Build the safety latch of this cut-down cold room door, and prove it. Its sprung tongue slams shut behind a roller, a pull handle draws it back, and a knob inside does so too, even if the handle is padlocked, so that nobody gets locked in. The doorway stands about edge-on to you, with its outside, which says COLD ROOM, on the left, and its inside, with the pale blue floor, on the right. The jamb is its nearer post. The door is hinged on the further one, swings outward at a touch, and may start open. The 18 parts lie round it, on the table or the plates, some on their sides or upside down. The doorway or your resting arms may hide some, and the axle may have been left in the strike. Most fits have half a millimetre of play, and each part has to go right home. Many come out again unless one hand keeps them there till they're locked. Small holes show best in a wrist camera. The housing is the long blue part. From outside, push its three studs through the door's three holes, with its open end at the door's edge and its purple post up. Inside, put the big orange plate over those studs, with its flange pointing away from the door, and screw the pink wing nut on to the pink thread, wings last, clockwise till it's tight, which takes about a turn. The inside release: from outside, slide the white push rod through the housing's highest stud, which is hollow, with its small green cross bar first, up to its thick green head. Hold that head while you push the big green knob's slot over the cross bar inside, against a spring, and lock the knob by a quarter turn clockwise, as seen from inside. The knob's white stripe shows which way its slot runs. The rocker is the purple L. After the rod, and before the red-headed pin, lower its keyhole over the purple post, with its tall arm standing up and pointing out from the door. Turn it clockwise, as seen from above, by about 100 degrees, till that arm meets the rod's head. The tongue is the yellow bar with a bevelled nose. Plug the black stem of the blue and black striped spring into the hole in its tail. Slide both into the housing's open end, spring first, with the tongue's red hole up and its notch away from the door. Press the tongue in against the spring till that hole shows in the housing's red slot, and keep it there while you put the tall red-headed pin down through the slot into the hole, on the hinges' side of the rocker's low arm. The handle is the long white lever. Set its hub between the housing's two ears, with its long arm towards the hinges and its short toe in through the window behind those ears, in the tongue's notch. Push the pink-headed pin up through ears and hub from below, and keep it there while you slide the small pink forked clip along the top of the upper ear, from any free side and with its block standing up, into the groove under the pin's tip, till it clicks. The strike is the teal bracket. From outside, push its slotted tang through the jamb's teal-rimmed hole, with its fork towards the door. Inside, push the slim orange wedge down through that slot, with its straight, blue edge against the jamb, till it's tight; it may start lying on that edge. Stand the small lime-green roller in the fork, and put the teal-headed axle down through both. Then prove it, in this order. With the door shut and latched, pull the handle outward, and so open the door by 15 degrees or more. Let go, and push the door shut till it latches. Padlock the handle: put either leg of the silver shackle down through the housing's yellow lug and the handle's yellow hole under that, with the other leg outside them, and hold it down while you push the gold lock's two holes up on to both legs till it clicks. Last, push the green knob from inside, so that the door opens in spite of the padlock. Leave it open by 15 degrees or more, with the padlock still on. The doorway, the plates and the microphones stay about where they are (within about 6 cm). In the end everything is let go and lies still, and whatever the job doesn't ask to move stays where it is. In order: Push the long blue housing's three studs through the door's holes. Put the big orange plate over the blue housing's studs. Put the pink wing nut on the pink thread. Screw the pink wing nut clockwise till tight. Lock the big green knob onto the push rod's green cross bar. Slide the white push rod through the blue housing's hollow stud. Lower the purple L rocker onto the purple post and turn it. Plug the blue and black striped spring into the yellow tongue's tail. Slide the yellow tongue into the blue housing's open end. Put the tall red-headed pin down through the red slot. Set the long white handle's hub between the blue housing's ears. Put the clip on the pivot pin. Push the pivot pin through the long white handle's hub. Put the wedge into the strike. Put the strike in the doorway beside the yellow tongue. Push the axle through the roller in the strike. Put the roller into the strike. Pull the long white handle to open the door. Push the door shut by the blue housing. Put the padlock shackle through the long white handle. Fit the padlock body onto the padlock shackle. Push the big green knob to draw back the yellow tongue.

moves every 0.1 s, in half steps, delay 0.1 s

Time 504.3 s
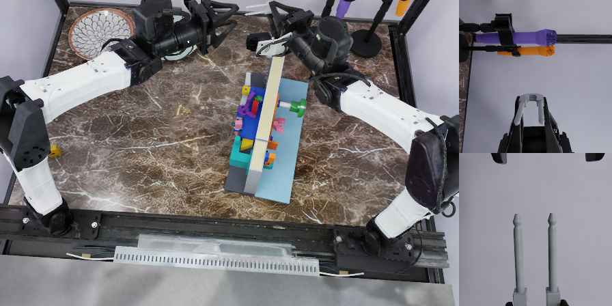C567 R529651404445503584506400507027 L511648395586507551506400504039

R500494500 L508504502
R500494500 L516506505500498498500
R500496500 L520508507
R500496500 L518508505
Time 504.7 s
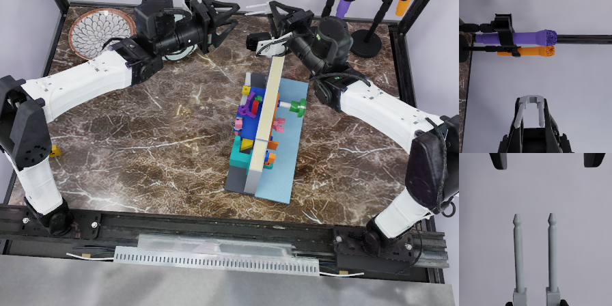C567 R529651404445502584506400507027 L512648395586508551506400505039

L516502505502496498500
L518494501502496496500
L520492503504496496500
L520496503502496496500
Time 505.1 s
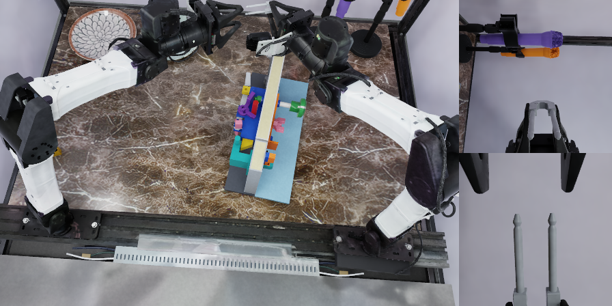C567 R529650404445502584506400506027 L514650397586509551506400506039

L514496505502496498500
L508494502504496498500
L504490500504496498500
L504492498
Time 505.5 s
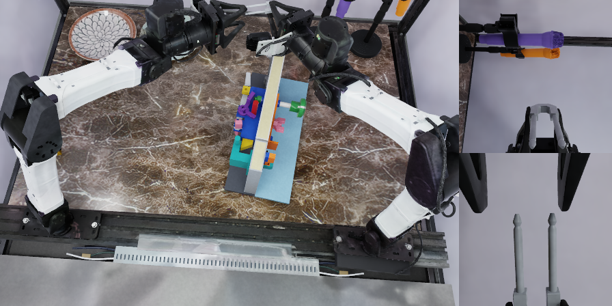C567 R529650404445502584506400506027 L516651397586509551506400506039

L504492498
L504492498
L504492498
L502492500
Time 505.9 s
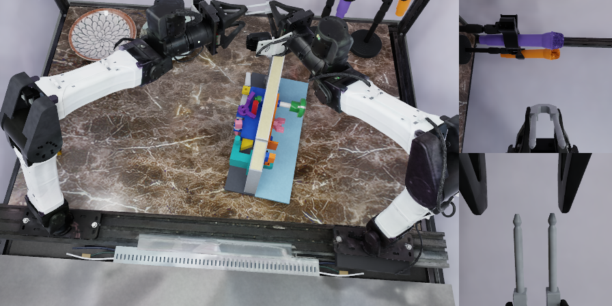C567 R529650404445502584506400506027 L516651397585509552506400506039

L500492500
L500494500
hold
hold
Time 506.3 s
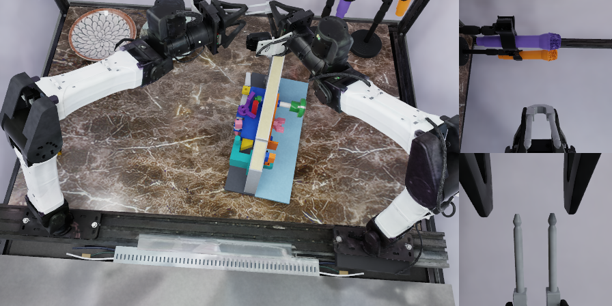C567 R529650404445502584506400506027 L517650397585507553505400505039

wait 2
L508502504
L514506509500502504500
L523506513
L525512515
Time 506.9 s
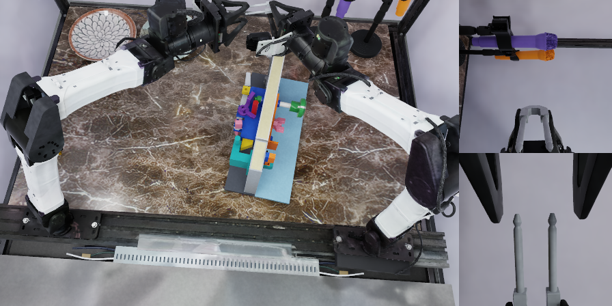C567 R529650404445502584506400506027 L518648398585506553504400504039

L525518513496500504500
L521518511
L518518509
L517518511
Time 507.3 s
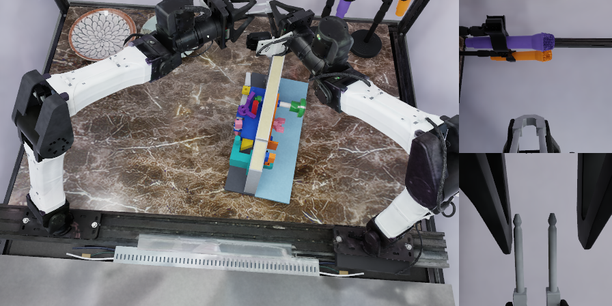C567 R529650404445502584506400506027 L521648400585505552503400503039

L515516511
L517516511
L510516507496500504500
L506516504
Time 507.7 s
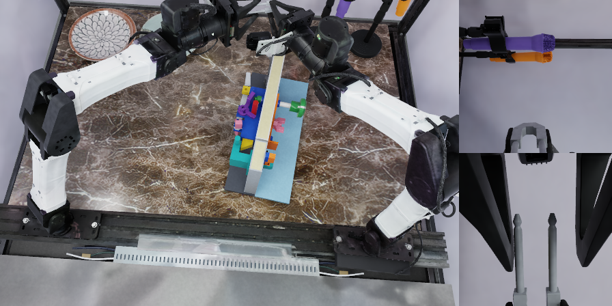C567 R529650404445501584506400506027 L524648401585505553503400503039

L502516502
L502516502
L502514502
L502516502
L502514502
L500514502
L500510500
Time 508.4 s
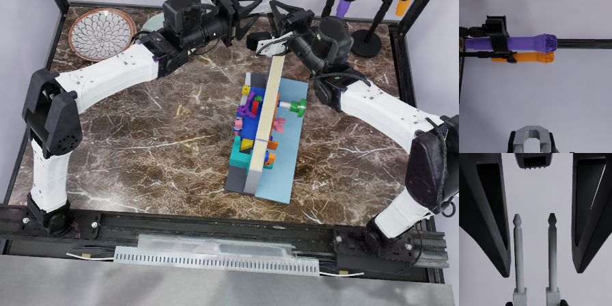C567 R529650404445502584506400506027 L524649402585506552504400504039

L500504500
hold
hold
L500498500502500500475
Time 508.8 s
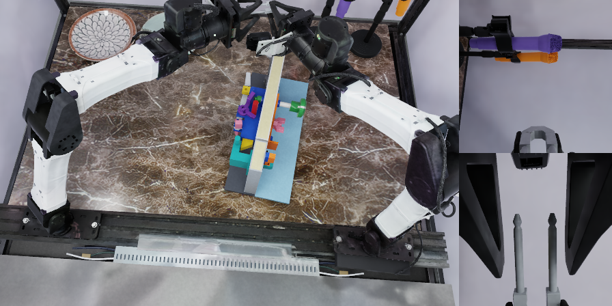C567 R529650404445502584506400506027 L524650402585507552505400505039

L500498500502500500475
L500498500502500500484
L500498500502500500490
L500498500502500500490
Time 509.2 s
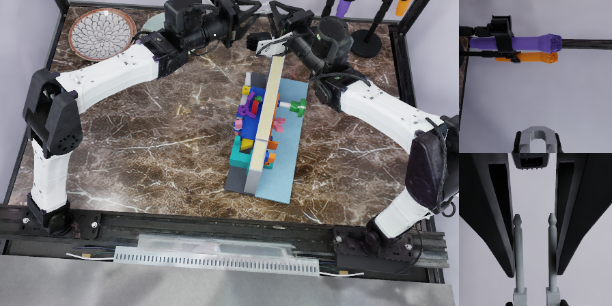C567 R529651404445502584506400506027 L524650402585507552505400505025

L500498500502500500490
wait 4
R500498500500502500514
R500498500500502500512
R500498500500502500509
R504502500
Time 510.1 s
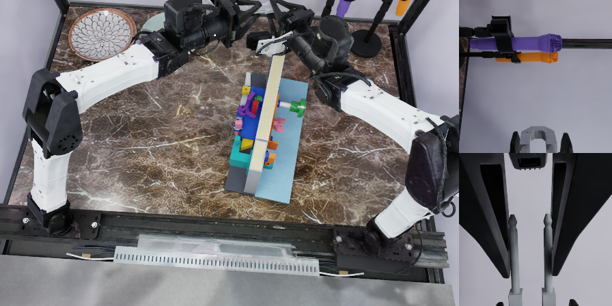C567 R529650405445502584506400506039 L524650402585507552506400504024

R504506500
R502506500
R502506500
R502506500
R517506479
R532506458
R541508440
R541506440
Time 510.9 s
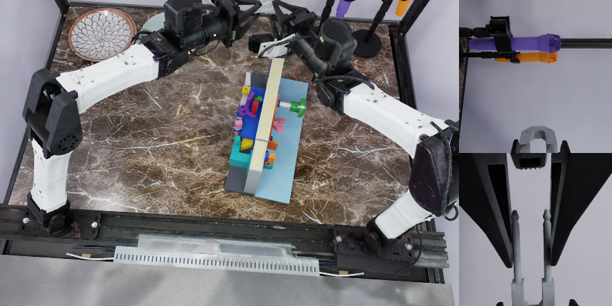C567 R531649401445502584506400506039 L524650402585507552506400504024

R534510452
R526520465
R521528475
R517528477
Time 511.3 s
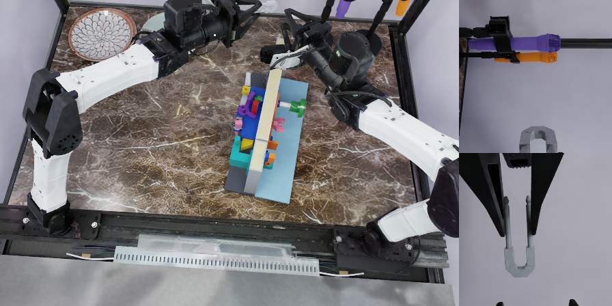C567 R536647393446499584507400504039 L524650402585507552506400504024

R515526481
R513526481
R511526483
R511528483496498496500
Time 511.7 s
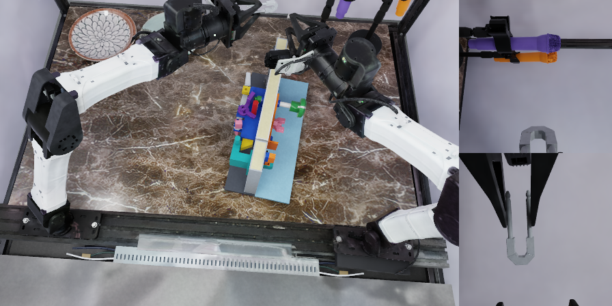C567 R538646390446499584508400504039 L524650402585507552505400504024

R511528485494498496500
R507528490494498496500
R504528494494498496500
R500532498494498496500
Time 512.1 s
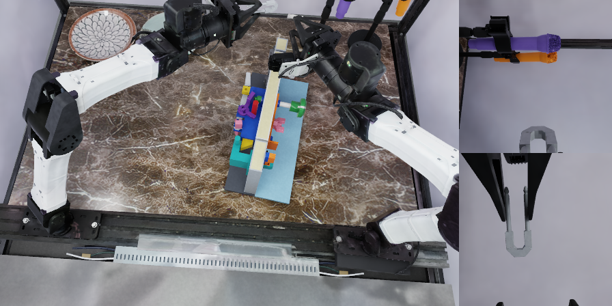C567 R540646388447498585508400503039 L524650402585507552505400504024

R498534498494498496500
R498534498494498496500
R498532500494498496500
R498526500496498496500
